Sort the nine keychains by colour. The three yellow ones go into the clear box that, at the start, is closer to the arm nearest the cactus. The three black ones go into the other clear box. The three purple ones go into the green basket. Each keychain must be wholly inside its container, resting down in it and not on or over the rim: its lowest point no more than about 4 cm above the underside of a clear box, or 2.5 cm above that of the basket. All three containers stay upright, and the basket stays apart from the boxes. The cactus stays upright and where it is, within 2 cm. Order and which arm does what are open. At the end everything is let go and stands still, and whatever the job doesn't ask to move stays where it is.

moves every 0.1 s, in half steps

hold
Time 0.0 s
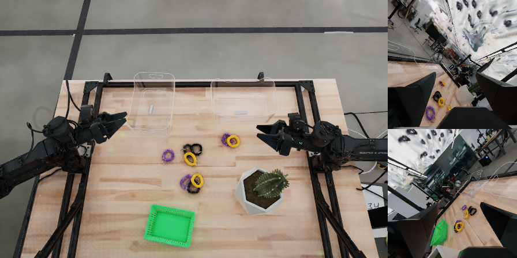C565 R544701341404501527519572566080 L440693354592492538519425436080

L503502497497502505500
L510504494492504512500
L513504491487506519500
L516508488483506523500
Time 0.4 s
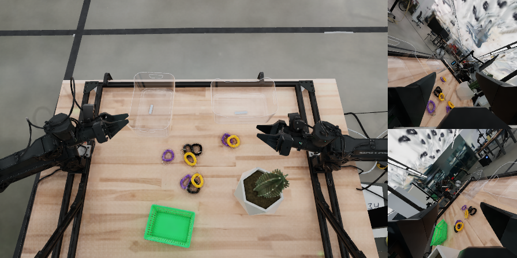C565 R544701341404501527519572566080 L442694352594503535525424440080

L519510486482506529500
L525514481481508533500
L528516481482508537500
L530518477481510543500
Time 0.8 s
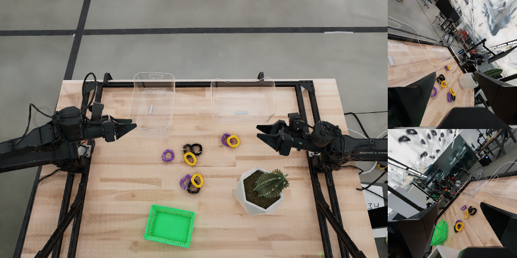C565 R544701341404501527519572566080 L446697348592529527540424448080

L532520472481510545500
L532524470483510547500
L533528468487510549500
L534532466489510552500
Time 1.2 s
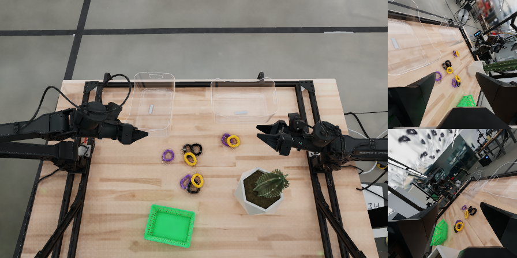C565 R544701341404501527519572566080 L453703342577562516561437452080

L531534462493510553500
L528536459496508554500
L526538459499508551500
L523540459501508550500
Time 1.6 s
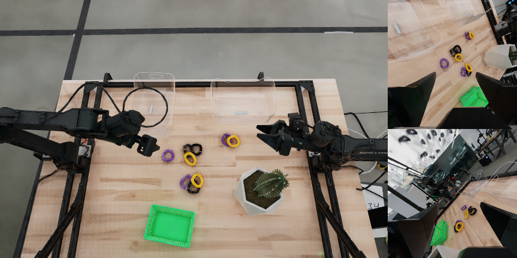C565 R544701341404501527519572566080 L458711334550586510577461449080

L520538462504510547500
L517536461505510543500
L514536464507508539500
L509534468509506535500
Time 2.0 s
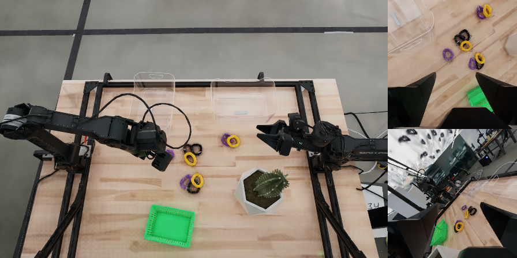C565 R544701341404501527519572566080 L461718326523597511581487443080

L508528472509506529500
L504524478507506523500
L504516483506504516500
L502510490502502509500
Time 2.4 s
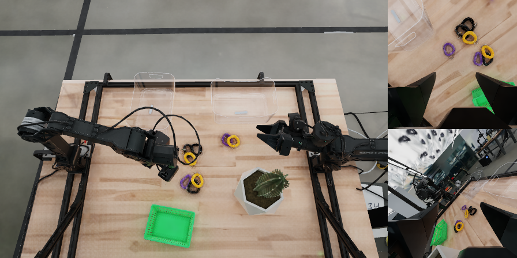C565 R544701341404501527519572566080 L462723322510598515580502439080

L500504497
hold
hold
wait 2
L515526511501496502500
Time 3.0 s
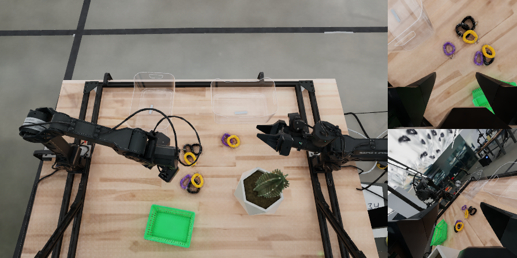C565 R544701341404501527519572566080 L462723322509598515580502440080

L541580538501490502500
L555624563500484500500
L540610558500486500500
L515554527500494500500
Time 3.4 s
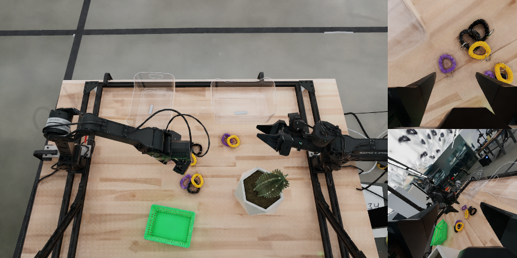C565 R544701341404501527519572566080 L470742331507598516585502447080

L504510505
hold
hold
hold
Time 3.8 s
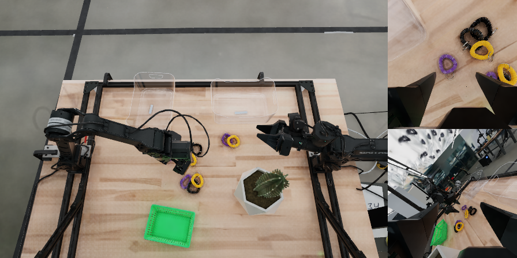C565 R544701341404501527519572566080 L470744332507598516585503447080

L501502504500500500460
L504502507500500500460
L505502509500500500460
L505504509500500500476
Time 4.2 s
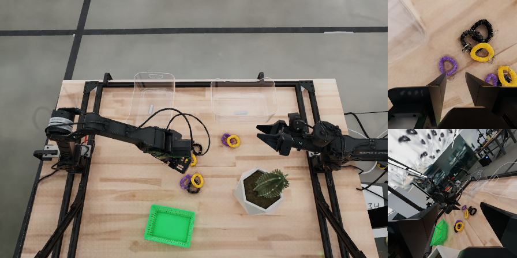C565 R544701341404501527519572566080 L470744333507598516585503447037

L507504508500500500488
L505504506
L503506503
L502508506
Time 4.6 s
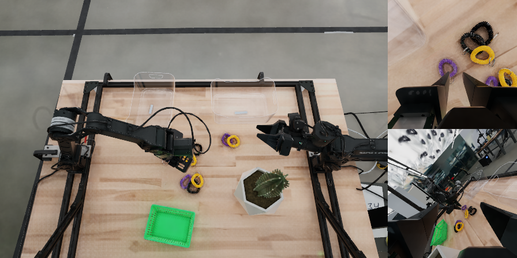C565 R544701341404501527519572566080 L471745334507598516585503447025

L502508506
L502508506
L502508506
L501506504
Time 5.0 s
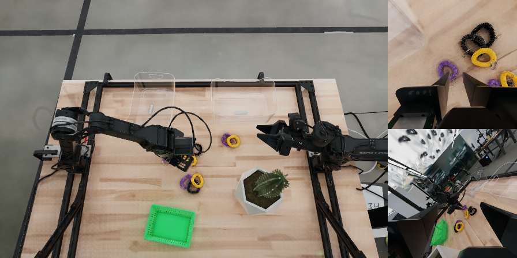C565 R544701341404501527519572566080 L472746336507598516585503447025

L498508501
L500508500
L500512500
L501510502
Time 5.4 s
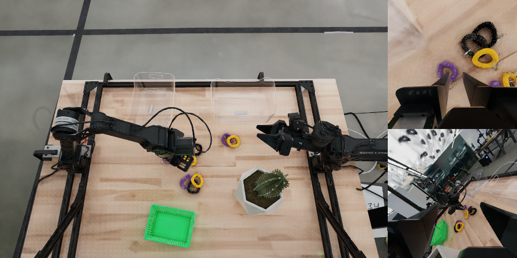C565 R544701341404501527519572566080 L472748336507598516585503447025

L501510502
L501508502
L498510501
L498510501
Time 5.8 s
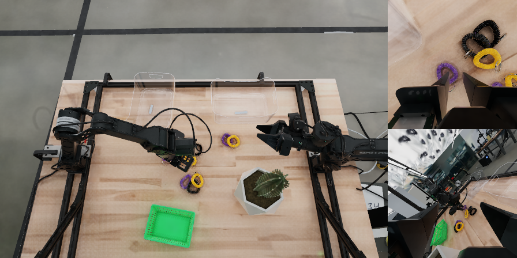C565 R544701341404501527519572566080 L472750336507598516585503447025

L501510502
L501510502
L501508502
L500508503
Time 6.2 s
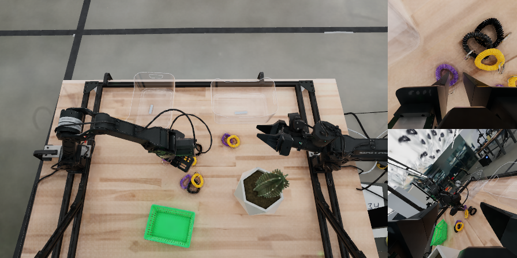C565 R544701341404501527519572566080 L473751336507598516585503447025

L498510501
L501508502
L501508502
L501510502
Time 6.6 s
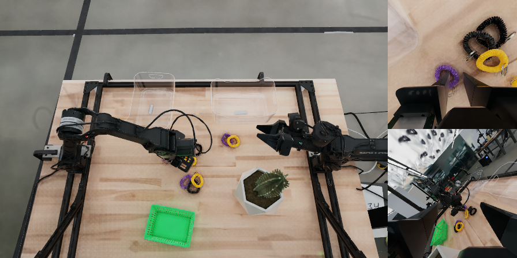C565 R544701341404501527519572566080 L473753337507598516585503447025

L501508502
L500500500
hold
hold
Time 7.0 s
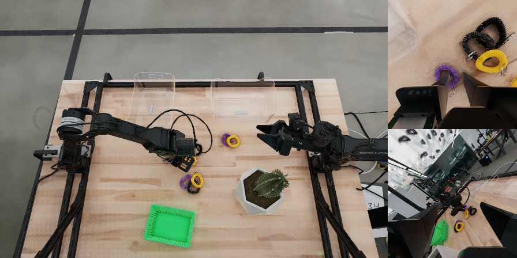C565 R544701341404501527519572566080 L473753337507598516585503447025

hold
L500500500500500500475
L500500500500500500475
L500500500500500500487
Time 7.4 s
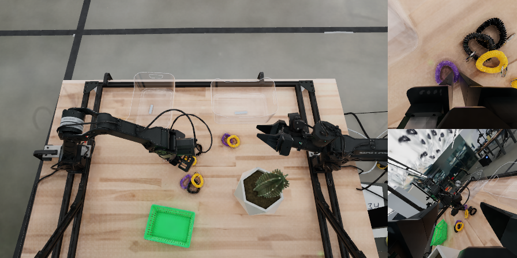C565 R544701341404501527519572566080 L473753337507598516585503447010

L500500500500500500490
L500500500500500500491
L500500500500500500490
L495472494
L491446489
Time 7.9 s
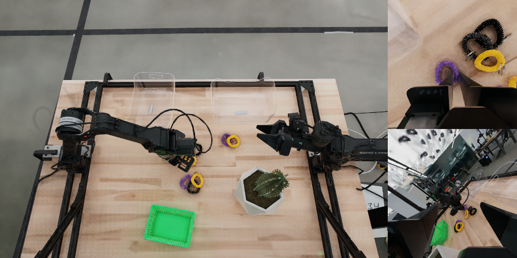C565 R544701341404501527519572566080 L473752337507598516585503447010

L491418465498516501491
L491404447498532504491
L487408421497540505491
L484420411495540507491
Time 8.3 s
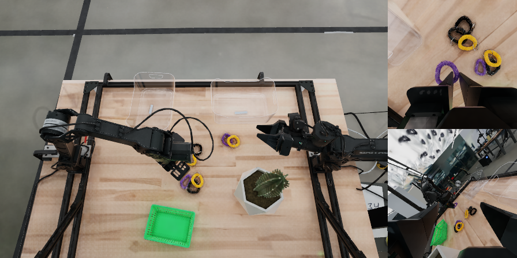C565 R544701341404501527519572566080 L470733324507599513571504430010

L490456443498522504491
L496484483498508501491
L501498504
hold
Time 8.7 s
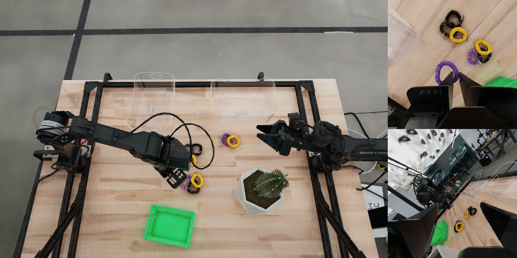C565 R544701341404501527519572566080 L469729319506599511567504425010

hold
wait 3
L501502480500508503491
L506502428497534505491
L502506365494566511491
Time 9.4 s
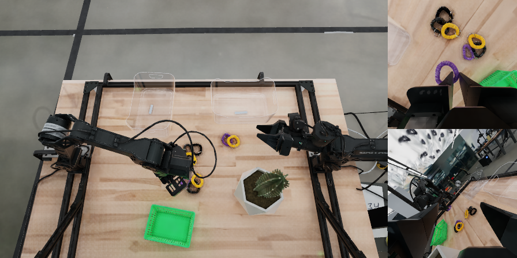C565 R544701341404501527519572566080 L470729310505599509554505416010

L491510322492586515491
L473512314493590517491
L460512338493578514491
L468510396495550510491
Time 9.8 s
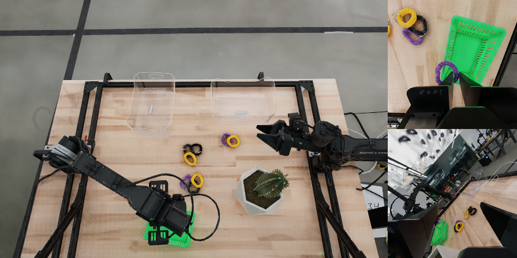C565 R544701341404501527519572566080 L464731277498600502500502400010

L485506458498520504491
L496502493
hold
hold
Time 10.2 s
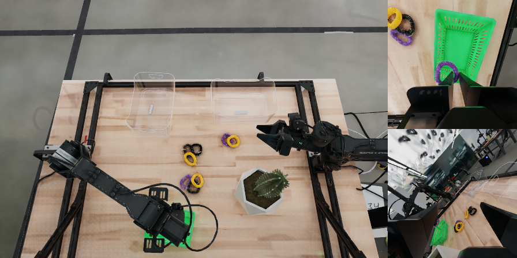C565 R544701341404501527519572566080 L463732274497600502496501400010

hold
L505522493
L509542486
L508552488
L505548493
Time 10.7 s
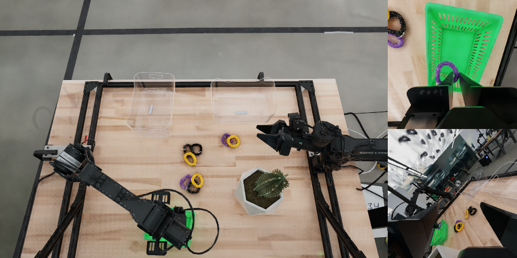C565 R544701341404501527519572566080 L464738272497600502496501400010

L502542496
L502536499
L500526500
L500520500
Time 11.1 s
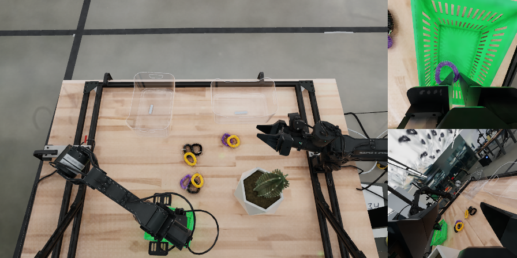C565 R544701341404501527519572566080 L464746272497600502496501400010

L500508500500500500514
L502500499500500500512
L500472500500500500509
L500448500
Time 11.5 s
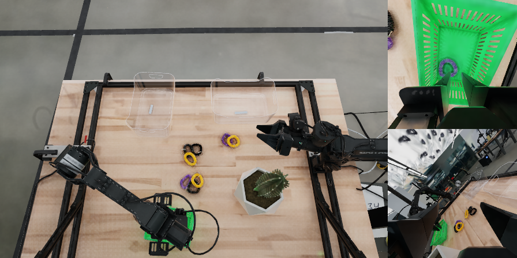C565 R544701341404501527519572566080 L465743272497600501496501400021

L510420523496486495500
L519406547492470491500
L531410569490462488500
L534420579490464488500
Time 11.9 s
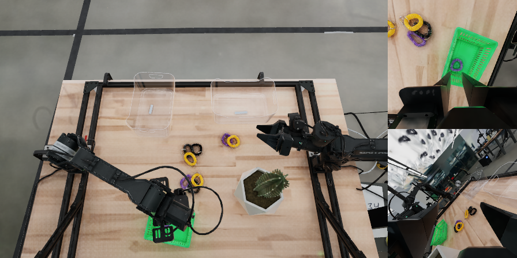C565 R544701341404501527519572566080 L469726282504600497516497401021

L520458551493478492500
L506486516497492497500
L497502497
hold
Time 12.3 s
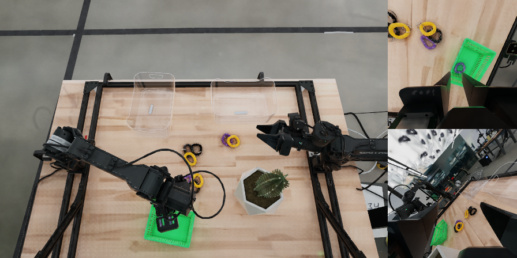C565 R544701341404501527519572566080 L471722286506600496521494403021

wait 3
L516528528501484504500
L546588593503450513500
L556638650507422520500
L536620636506432516500
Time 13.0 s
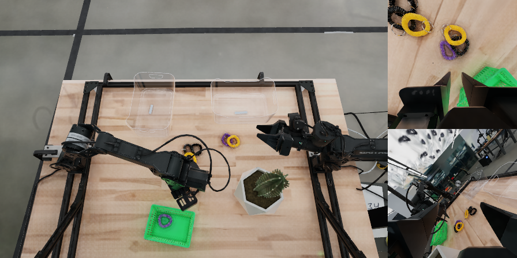C565 R544701341404501527519572566080 L479740306498600499555501416021

L512556566504468507500
L502512511
hold
hold
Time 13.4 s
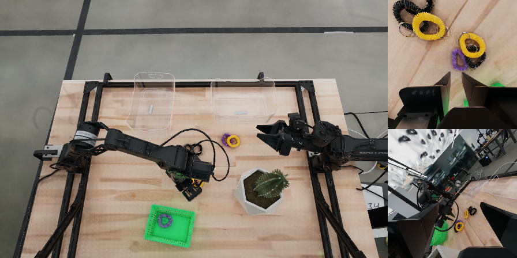C565 R544701341404501527519572566080 L480744310496600500561503421021

hold
hold
L510508512
L522516523
L517526520
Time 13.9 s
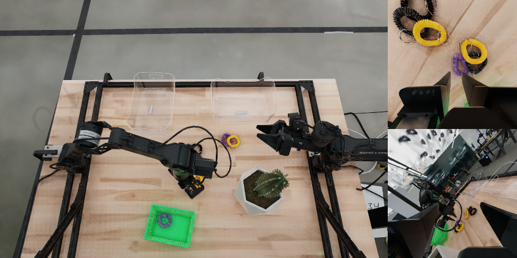C565 R544701341404501527519572566080 L482746313496600500561502421021

L508530509
L504528502
L500526500
L500520500
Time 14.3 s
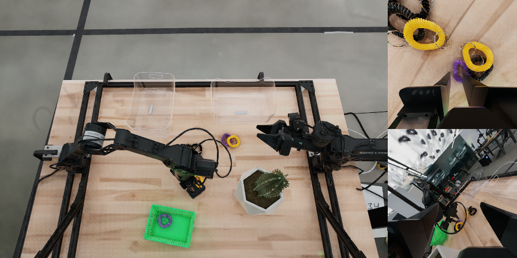C565 R544701341404501527519572566080 L483751313496600500561502421021

L498518501
L500510500500500500479
L500502500500500500479
L501498502499500498490
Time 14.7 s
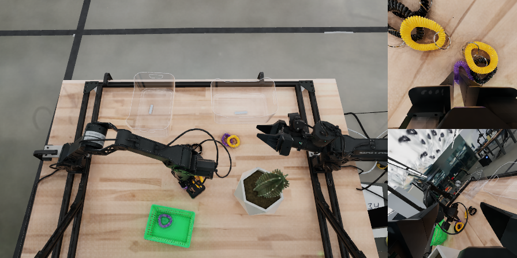C565 R544701341404501527519572566080 L483753314496600500561502421008

L498500501500500500493
L500500500500500500493
L500500497500500500493
L500472500
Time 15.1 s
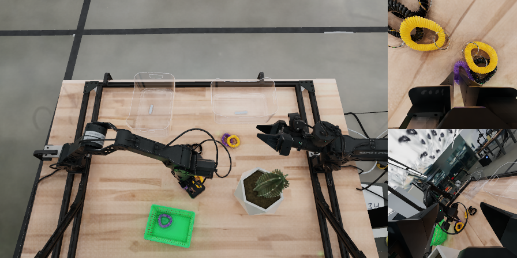C565 R544701341404501527519572566080 L483753314497600500561502421008

L498446501
L497416476500516500493
L492404448500532500493
L490408421500542500493
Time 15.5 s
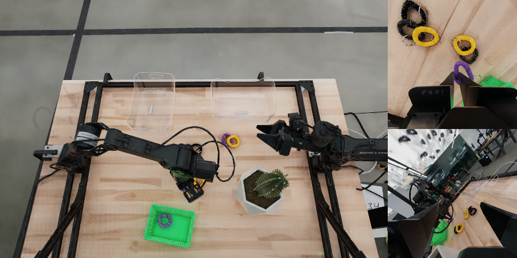C565 R544701341404501527519572566080 L482736307496600500549502413008

L488420413500540500493
L493456446500524500493
L498486483500508500493
L500502506
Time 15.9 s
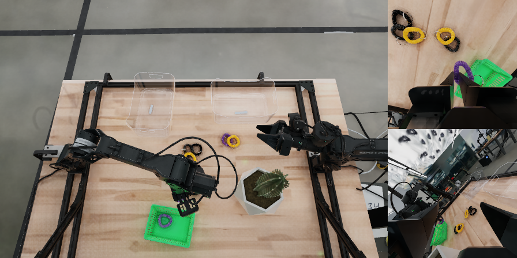C565 R544701341404501527519572566080 L481728298496600500537502407008

hold
hold
hold
hold
L502506472502512499493
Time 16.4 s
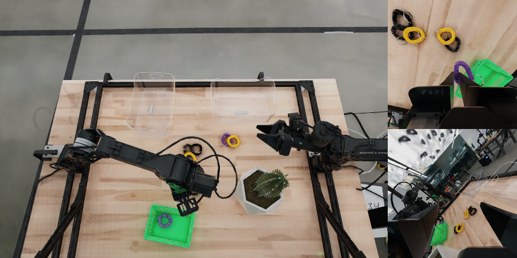C565 R544701341404501527519572566080 L481729297496600500536502407008

L500514445502526499493
L497520429500532500493
L496520432500532500493
L494520431500532500493
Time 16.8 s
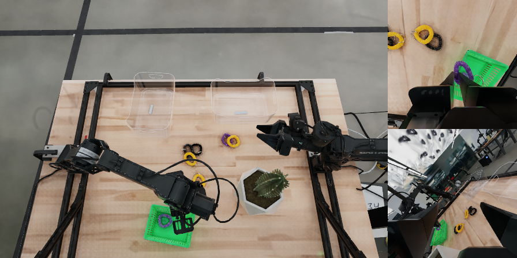C565 R544701341404501527519572566080 L480732284497600501516502401008

L491518431500532500493
L490528437500530500493
L490538443500530500493
L494548463500518500493
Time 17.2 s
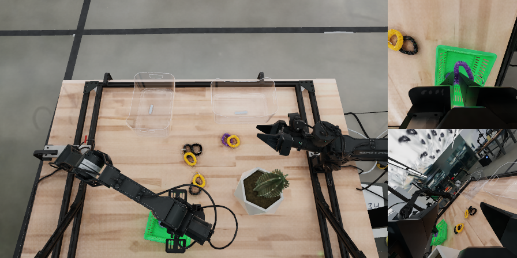C565 R544701341404501527519572566080 L478739272497600502495502400008

L496554480
L498550494
L499542498
L500532500
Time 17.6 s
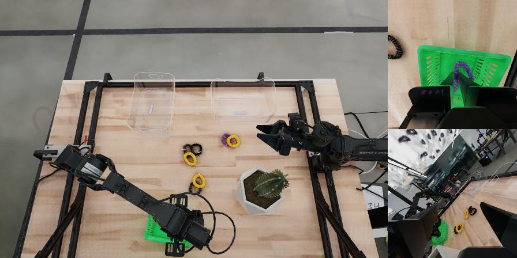C565 R544701341404501527519572566080 L477747271497600502494502400008

L500524500
L498512501500500500514
L499500498498500501514
L500472500500500500511
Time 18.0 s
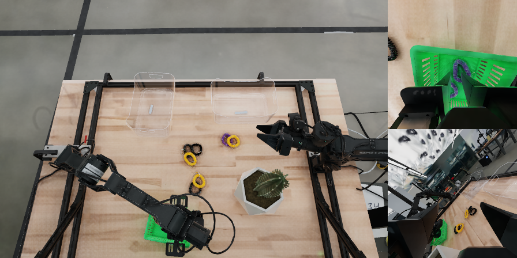C565 R544701341404501527519572566080 L478749271497600502494501400019

L497448500
L501420526500496500500
L502406551
L503440540
